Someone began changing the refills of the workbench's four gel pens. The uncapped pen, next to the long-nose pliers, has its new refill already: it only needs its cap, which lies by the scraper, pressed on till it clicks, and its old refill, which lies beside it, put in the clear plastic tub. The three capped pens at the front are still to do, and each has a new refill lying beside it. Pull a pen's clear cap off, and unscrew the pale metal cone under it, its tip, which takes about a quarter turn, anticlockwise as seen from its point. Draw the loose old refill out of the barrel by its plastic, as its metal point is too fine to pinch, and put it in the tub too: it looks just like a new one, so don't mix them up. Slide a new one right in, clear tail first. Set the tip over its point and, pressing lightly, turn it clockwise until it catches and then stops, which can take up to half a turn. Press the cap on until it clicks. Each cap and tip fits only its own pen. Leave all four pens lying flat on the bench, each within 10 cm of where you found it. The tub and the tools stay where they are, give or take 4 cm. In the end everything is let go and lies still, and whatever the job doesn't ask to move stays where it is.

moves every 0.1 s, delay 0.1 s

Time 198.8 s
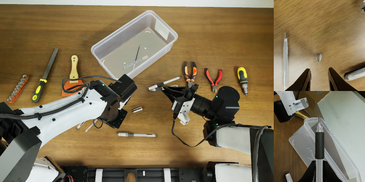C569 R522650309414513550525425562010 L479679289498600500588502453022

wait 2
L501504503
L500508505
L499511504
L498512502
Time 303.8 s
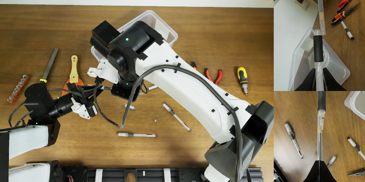C569 R494638301494600502534500594003 L473652310584516552523576439009

R502496500 L501504498
R502497500 L501503498
R501497500
R502503498 L497496506503498500492
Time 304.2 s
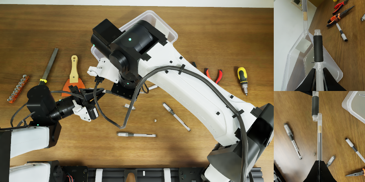C569 R494636302492600505534498594003 L474654308585517549522574436009

R502508498497500497498 L495495508503497501492
R502508499497500497498 L496496507502497501492
R501508499497500497498 L496496507502497501492
R501508499498500498498 L496494507503497501492
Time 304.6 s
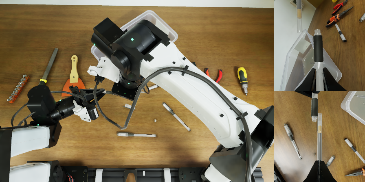C569 R494635301492599506534497594003 L474654308586518549521574436009

R500508499 L496494506503498501492
R501507499498500498498 L498495505503498500492
R502507499498500498498 L498497504
R501505499 L499499503
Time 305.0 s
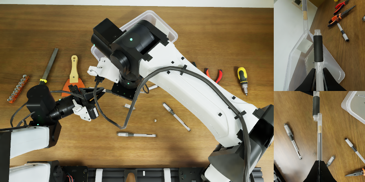C569 R494636302492600505534498594003 L474653309585516550522576438009

R501502499 L499502501
R501501499
R501501499
R501501499
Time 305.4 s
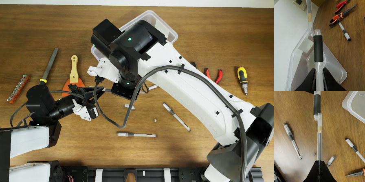C569 R494636302493600505534498594003 L474652309585516551522576439009

R501501499
R501501499
R501501499
R501501499
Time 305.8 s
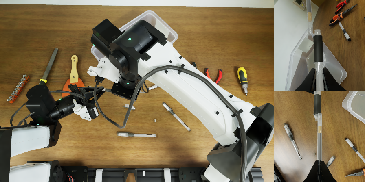C569 R494636302493600505534498594003 L474653309585516551522576439009

R504499498
R506497497
R506496497
R505494497
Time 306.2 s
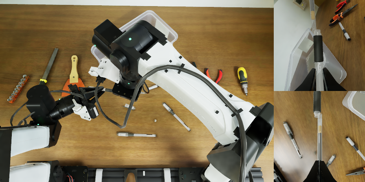C569 R495637301494600503534499594003 L474653309584516551523576438009

R506491497
R504491497 L500498501
R502490498 L500497501
R498491499502499503498 L499496502
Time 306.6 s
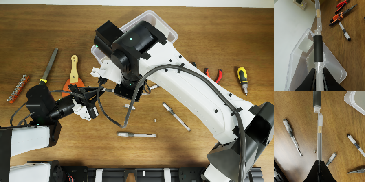C569 R496638301496600502534500594003 L474653309584516551523575438009

R496492500502499503498 L499495503
R496492500502499503498 L500494502
R497492499502499502498 L500495501
R497492499502499502498 L500496500
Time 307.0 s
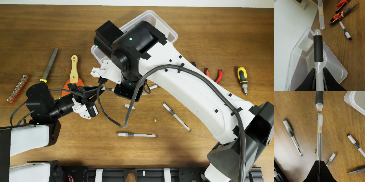C569 R496638301496600502534500594003 L473653310584517551523575438009

R497492500502499503498 L501496500
R497492500502499503498 L501496500
R497492499502499502498 L501496499
R497492499502499502498 L501498499
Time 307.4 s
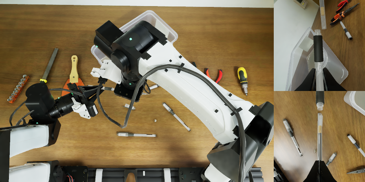C569 R496638301496600502534500594003 L473652310584517552523575438009

R498492500502500503498
R498492501502500503498
R498493500
R498495500
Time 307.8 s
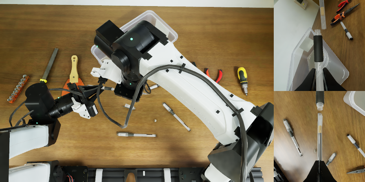C569 R496637301495600503534499594003 L473652310584516551523575438009

R498497501
R498498501
R498498501
R498498501
R499498501
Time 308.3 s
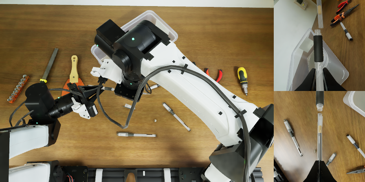C569 R496636301494600503534499594003 L473652310584516551523575438009

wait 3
L501501500
L502503500
L502503500
L501504500
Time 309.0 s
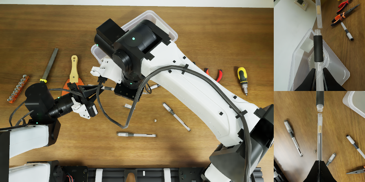C569 R496636301494600503534499594003 L473651310584516551523576439009

R498501501 L500503499
R497502501 L500503499
R497502501 L500503499
R498503500 L500503499
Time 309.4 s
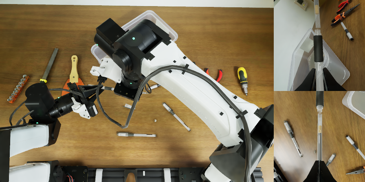C569 R496636301493600504534499594003 L473651311584516551523576439009

R498503500 L500503499
R499503500 L500503499
R499503500 L500502499
R499503500 L500502499
R499503500 L500502499
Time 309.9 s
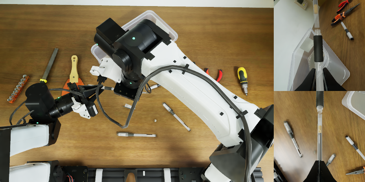C569 R496636301493600504534499594003 L473652311584516551523576439009

R499503500 L500502499
R499503500 L501502499
R499503500 L501501499
R499503500
R499503500
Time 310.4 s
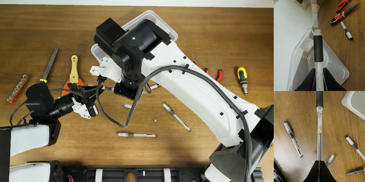C569 R495636301493600504534499594003 L473652311584516552523576439009

R499503500
R499503500
R499503500
R500502500
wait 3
R499501500
R497502501
R496503501
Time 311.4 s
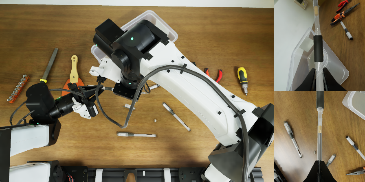C569 R495636301493600504534499594003 L473652310584516552523576439009

R495504502
R497502501
hold
hold
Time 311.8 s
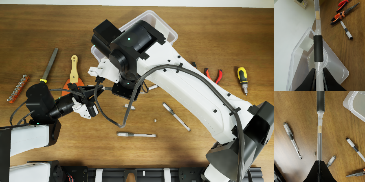C569 R494638302494600503533499594003 L473652311584516552523576439009

hold
R498499501
R497500502
R497500503
R497500503
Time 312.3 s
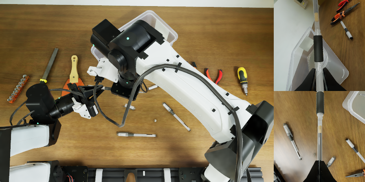C569 R493638302493600504533499594003 L473652311584516552523576439009

R497501502
R497500501
R497500501
R496501502
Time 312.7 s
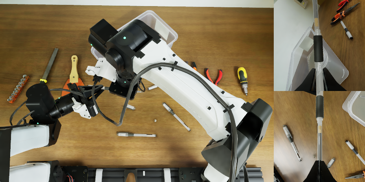C569 R492638303494600503533499594003 L473652311584516552523575439009

R498500502
R498500501
R498500501
R496501502
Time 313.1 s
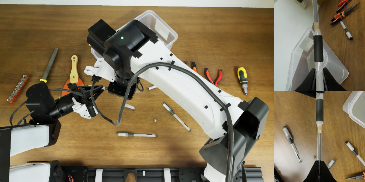C569 R491639303494600503533499594003 L473652310584516552523575438009

R500500500500500500498
R500500500
hold
hold
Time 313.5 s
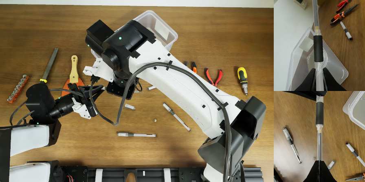C569 R491639303494600503533499594003 L473652310584516552523575438009

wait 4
L500501500499500499492
L500501500499500498492
R499500500
R498502501 L500502500
R496504501 L500503499
R494505502 L500503500
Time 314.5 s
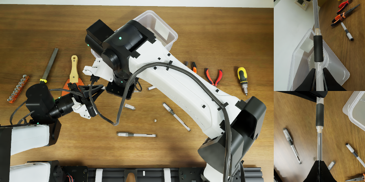C569 R490639303493600503533499594003 L473652310584515551523576439009

R493507502 L499504499
R492507502 L499503499
R492507502 L499502499
R491507503
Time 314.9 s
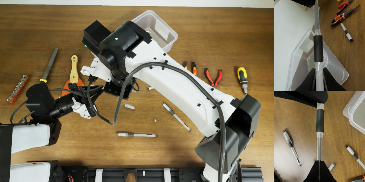C569 R488641304493600503533499595003 L473652310585515551524575438009

R493506502
R493506502
R492506503
R492506503
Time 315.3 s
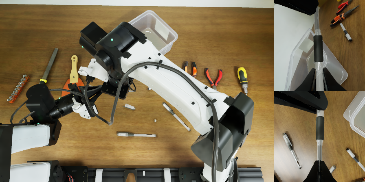C569 R487642304493600503533499595003 L474652310585515551524574438009

R492506503
R492506503
R493506503
R495504502
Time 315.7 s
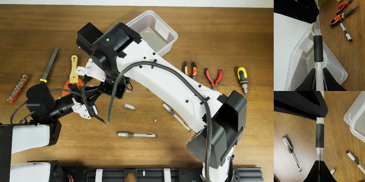C569 R485643305493600503533499595003 L473652310585515551524574438009

R497503501
R498502501
R498502501
R498502501
R498502501
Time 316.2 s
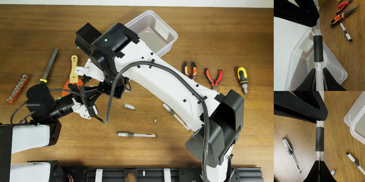C569 R484644305493600503533499594003 L473652310585515551524574438009

hold
hold
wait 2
R500500500500500500514
R501500500500500500512
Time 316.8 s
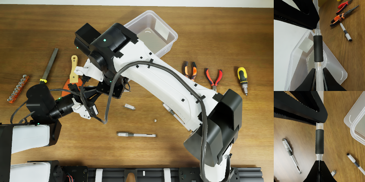C569 R483644306493600503533499594004 L473652310585515551524574438009

R501500500500500500508
hold
hold
hold
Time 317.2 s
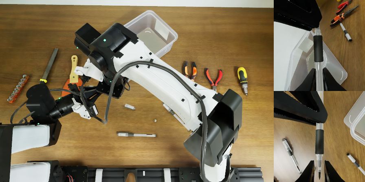C569 R483644306493600503533499594014 L473652310585515551524574438009

hold
hold
R506490498
R512480496
R517469495
